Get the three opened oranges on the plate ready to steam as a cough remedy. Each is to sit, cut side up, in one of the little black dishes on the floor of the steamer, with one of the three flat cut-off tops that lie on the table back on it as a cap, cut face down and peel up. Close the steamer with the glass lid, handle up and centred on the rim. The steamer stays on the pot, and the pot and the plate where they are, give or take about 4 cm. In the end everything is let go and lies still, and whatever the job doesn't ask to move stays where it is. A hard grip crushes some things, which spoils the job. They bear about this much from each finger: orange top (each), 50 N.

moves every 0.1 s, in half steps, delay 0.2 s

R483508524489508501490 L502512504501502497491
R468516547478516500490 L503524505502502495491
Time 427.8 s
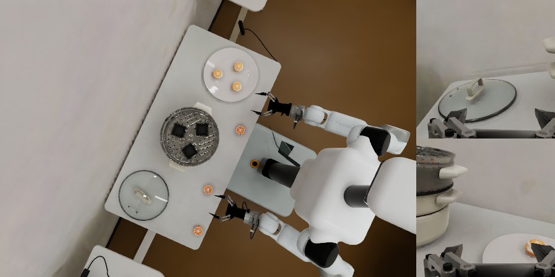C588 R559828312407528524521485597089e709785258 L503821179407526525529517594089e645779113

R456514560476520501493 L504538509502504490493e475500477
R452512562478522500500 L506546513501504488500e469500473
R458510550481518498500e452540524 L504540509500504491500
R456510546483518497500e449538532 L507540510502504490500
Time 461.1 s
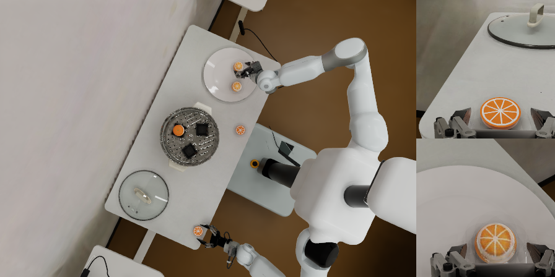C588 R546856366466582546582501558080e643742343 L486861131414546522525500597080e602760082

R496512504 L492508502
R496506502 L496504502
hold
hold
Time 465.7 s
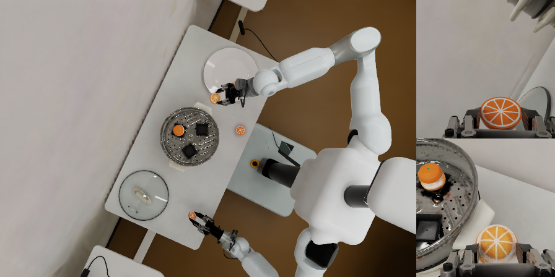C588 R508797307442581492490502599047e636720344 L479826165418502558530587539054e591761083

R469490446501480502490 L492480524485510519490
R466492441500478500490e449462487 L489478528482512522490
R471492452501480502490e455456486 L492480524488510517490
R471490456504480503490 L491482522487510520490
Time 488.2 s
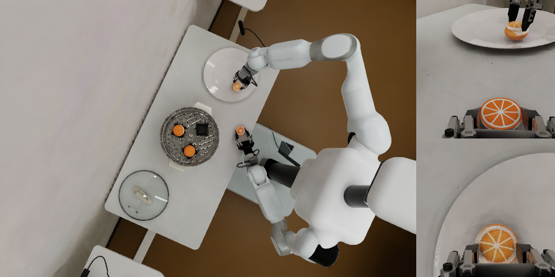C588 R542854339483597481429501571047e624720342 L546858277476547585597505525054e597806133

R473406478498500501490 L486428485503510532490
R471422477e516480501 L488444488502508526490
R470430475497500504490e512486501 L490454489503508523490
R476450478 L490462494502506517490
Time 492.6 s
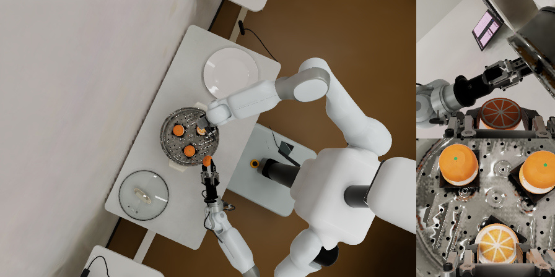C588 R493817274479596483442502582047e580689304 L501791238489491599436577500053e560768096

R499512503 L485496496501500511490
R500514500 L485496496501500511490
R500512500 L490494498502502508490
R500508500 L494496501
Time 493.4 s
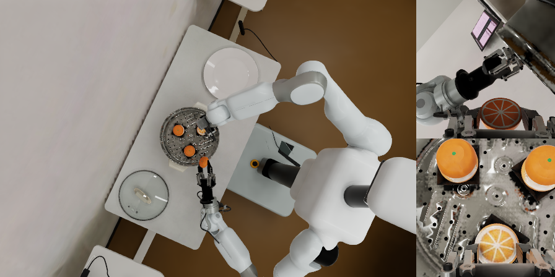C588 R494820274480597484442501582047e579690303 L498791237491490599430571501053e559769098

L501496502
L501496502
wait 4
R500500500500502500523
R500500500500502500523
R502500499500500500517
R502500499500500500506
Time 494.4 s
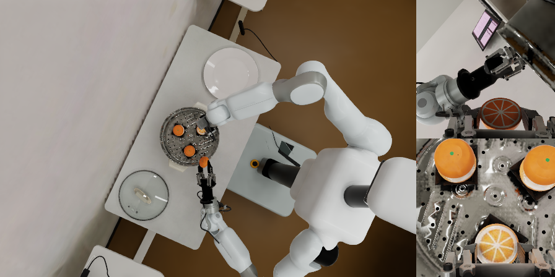C588 R493820274479596484443501582064e579690303 L498791237491490599430571501053e559769098

hold
hold
hold
hold
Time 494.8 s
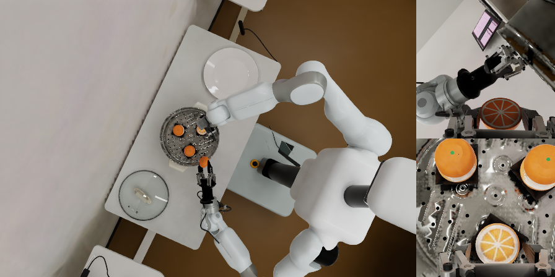C588 R494820274479597484443501582070e580689303 L498791237491490599430571501053e558770099

R503474501 L481500494503500514490
R504450503 L460500486504502530490
R496430496496502504500 L441508480502500535490
R489426487492504506500 L437508480503498537490
R493454490496504504500 L460508486502498521490
R486458480491504509500 L469508491501498515490
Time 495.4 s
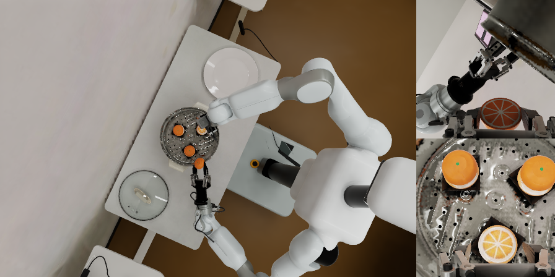C588 R494809273478596482444503583070e583684304 L490790235496485599415552505053e555773103

R480454465484506512500 L471504492502502521490
R471442461480510514500e522480509 L462504492501500524490
R480460474487506509500e513482498 L469506491499498516490
R482460478489506510500 L475506495501500515490
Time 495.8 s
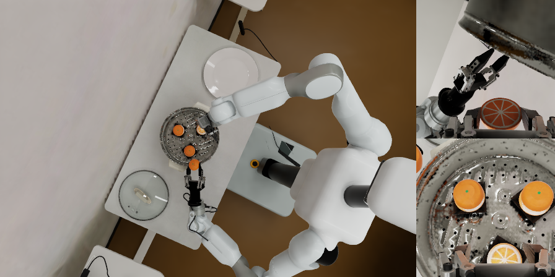C588 R490799266469591473448507585070e587681306 L484790233499483599408539506053e552776108

R479454466486508512500 L473504495502500521490
R473444460482508513500 L464504495503500523490
R482460473487506509500 L473504495501500515490
R481464471488510508500 L472504498501498515490
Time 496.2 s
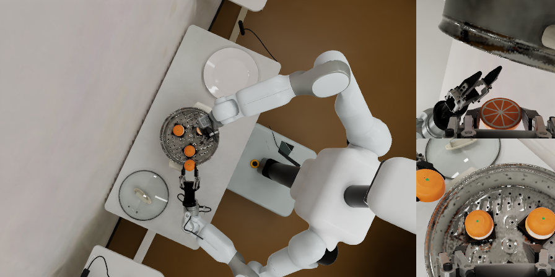C588 R485791260461586466451511586070e590679307 L480790233503481598403525508053e549777112

R473456460485516510500 L474502502501500524490
R474454453483514511500 L470502504502500526490
R474466453486520507500 L468500512503500528490
R475478450488528504500 L470500520504500531490
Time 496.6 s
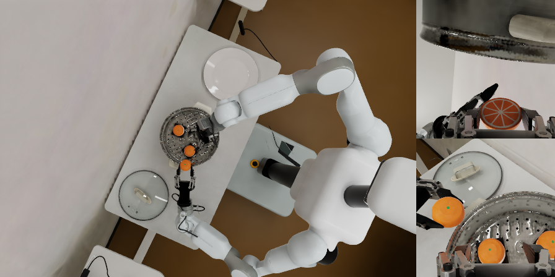C588 R480783253452579462459518589070e591678308 L475789234507480598401510509053e545779119

R478496442492530497500e476522492 L479494535504500531490
R482514442495530494500e465538493 L489496541504500530490
R492514457494516496500 L497498526504500516490
R491520469496508497500 L496504506
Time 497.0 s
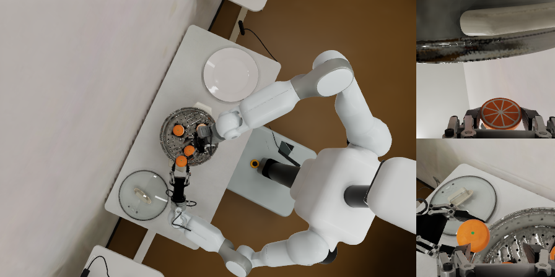C588 R475780245444577470481523595070e588680307 L472788240512479597401486509053e540781128

R484524481498510496500 L496508496
R488518479499506498500e479552515 L498506496
R488516486e484562526 L498504496e508512507
R488518488 L498504496e508512507
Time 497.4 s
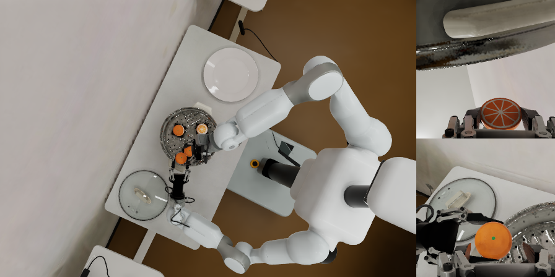C588 R473784240443578473486523596070e584686306 L472788242512478597402485509053e539781131

R487520495
R491512496e491532509
R493510495e492536511
R491512496
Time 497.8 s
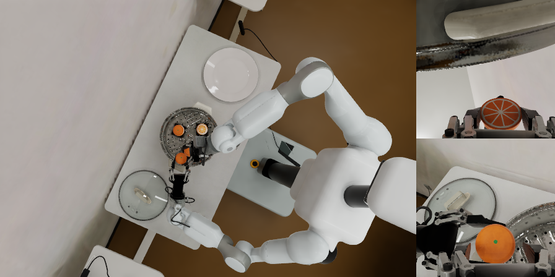C588 R471787238443578473487524596070e581693308 L472788241512478597402485509053e540782131

R490512498
R489512496
R493510495e493526504
R496506497e496524506
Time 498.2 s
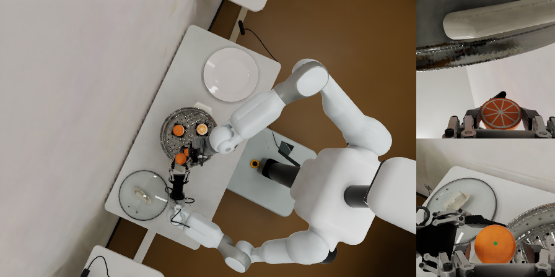C588 R469789238443578472487525596070e580698309 L471788241512479597402485509053e540782131

Le505508506
Le505508506
hold
hold
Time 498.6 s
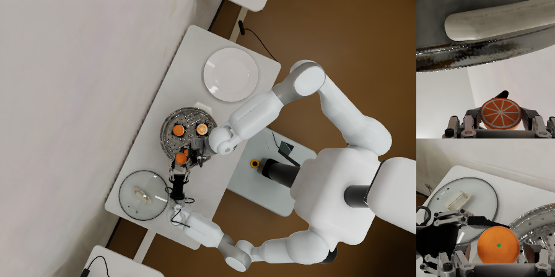C588 R469789237443578472487525596070e579700310 L471789241512479597402485509053e540783132

hold
hold
hold
hold
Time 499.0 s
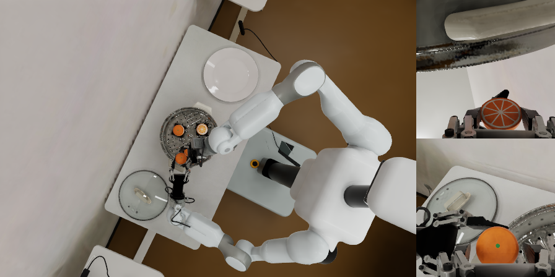C588 R469790237443578472487525596070e579700310 L471788241512479597402485509053e540783132

hold
hold
R500500500500500500494
R500500500500500500494
R500500500500500500488
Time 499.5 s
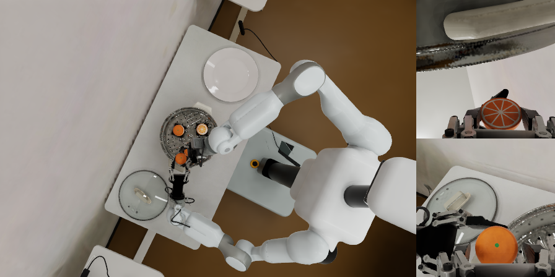C588 R469790237443578472487525596069e579700310 L471789241512479597402485509053e540783132

R500500500500500500488
R500500500500500500488
R500500500500500500488
R500500500500500500488
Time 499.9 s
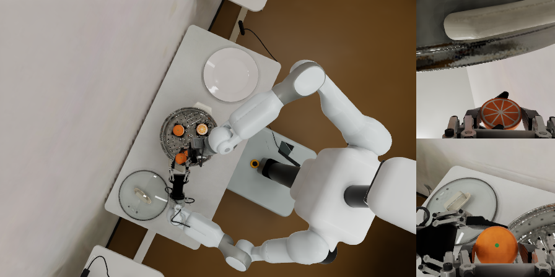C588 R469790237443578472487525596054e579700310 L471789241512479597402485509053e540783132

R500500500500500500494
R500500500500500500494
R500500500500500500494
R500500500500500500504
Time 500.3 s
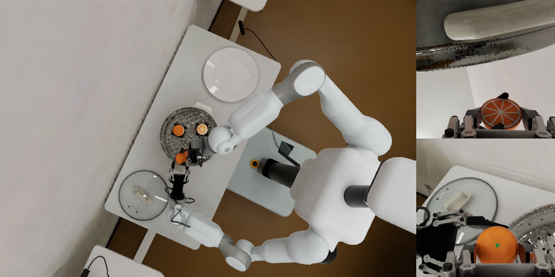C588 R469790237443578472487525596054e579700310 L471789241512479597402485509053e540783132

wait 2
L500500500500500500516
L500500500500500500516
L500500500500500500512
hold
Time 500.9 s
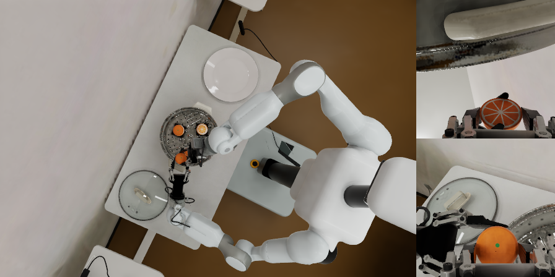C588 R469790237443578472487525596054e579700310 L471789241512479597402485509065e540783132

hold
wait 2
R502496508 L495508471496498497500
R503494514 L491514442494496496500
R503494514 L491512446495496498500
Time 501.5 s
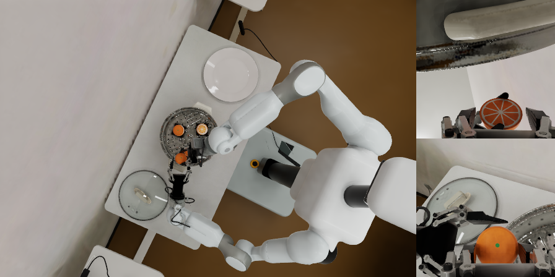C588 R469789238443578472487525596054e580700310 L471789240512479597401486509068e541783131

R506496517 L481516458491494496500
R511498526501500497500 L471524454484490490500
R509498527 L470522453485488492500
R510502524504500498500e512506516 L470524461483488493500
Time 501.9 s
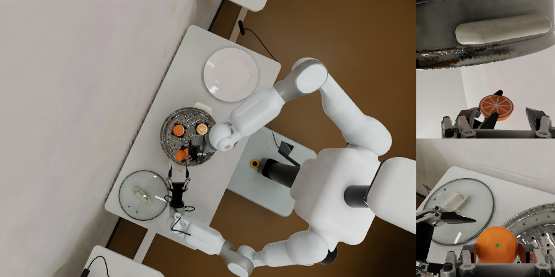C588 R470789242444578473487525596054e582700312 L467793228505486599401491504068e543781124

R517512525505500497500 L463530465480488487500
R518516522 L461526461481488489500
R521520525504500496500 L461528461479486490500
R526524530506500495500 L457530459479484488500
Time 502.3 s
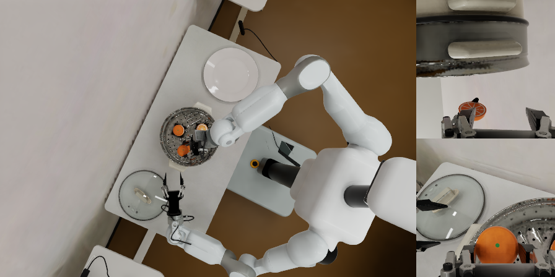C588 R472790247445579475488522597054e584700315 L459799220496499600400498496068e543776117

R521520525504500496500 L463526462482488491500
R521520525504500496500 L464528464481488489500
R523524529506500495500e508488503 L455532460478484487500
R521520523506500495500e506484499 L464522464482488491500
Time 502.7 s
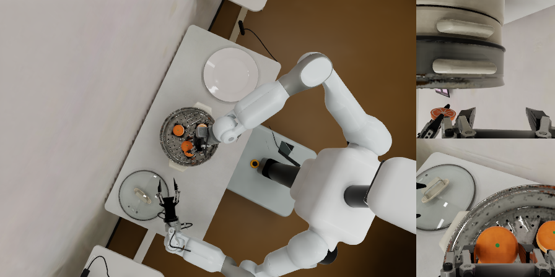C588 R476794253447582478489519597054e586700316 L451805213486514598401506485068e543772113

R519518524505500497500 L466522468483488493500
R521520525505500497500 L458532461479484488500
R520520522504500496500 L468520467482488491500
R521518523504500496500 L467520470482488491500
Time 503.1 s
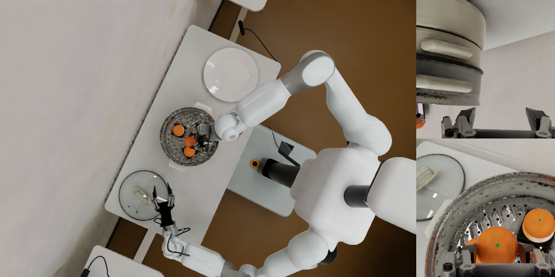C588 R480799258450584482490515598054e587698317 L442812204478530593404511473068e542769110

R523522529506500495500e506486499 L461532461477484489500
R518518522505502497500e504482494 L470518470484488495500
R517516521505500497500 L469520469483486493500
R525520523508498494500 L463534461476480487500
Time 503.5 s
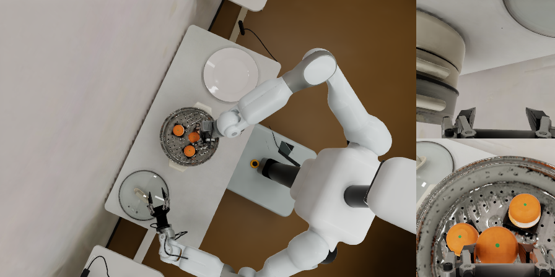C588 R484803264452586485492512599054e588698318 L435816198471543586408512463068e541765109

R518514518504500496500 L474516475483488493500
R518512518505500497500 L476514478483488493500
R523518524507500496500e503484496 L468530467475482490500
R528520529508500494500e503480492 L463530465472478489500
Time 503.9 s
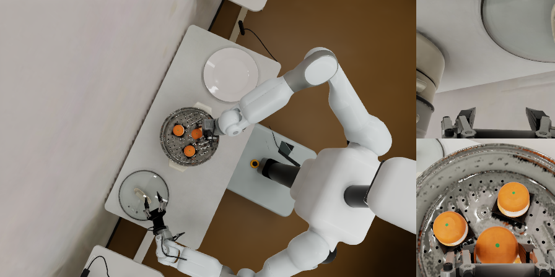C588 R487806268454588489491508599054e589696318 L429823191466557574414513450068e539763110

R526516525510498493500 L463530467471478487500
R519518515507498496500 L468530476474480488500
R513520509505498497500 L470526475478482491500
R511518504 L480520483484488495500
